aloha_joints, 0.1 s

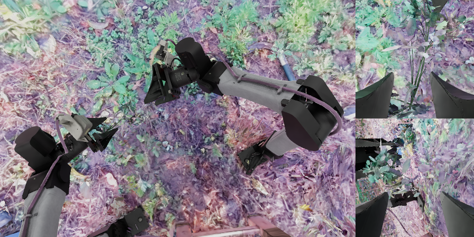R joints 23 102 63 5 -49 58, 336 -10 329, 21 91 -37, 0 -38 -93, 73. L joints -4 85 47 -4 60 34, 328 152 330, 32 -89 -33, -93 -35 6, 51. Camera 145 -12 940, 16 -7 -99, -46 -89 -1
[-0.069, 1.477, 0.821, -0.077, 1.048, 0.596, 0.59, 0.397, 1.780, 1.092, 0.088, -0.852, 1.011, 0.84]

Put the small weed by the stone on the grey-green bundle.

[0.048, 1.394, 0.762, -0.099, 1.005, 0.548, 0.12, 0.320, 1.707, 1.100, -0.137, -0.865, 0.802, 0.85]
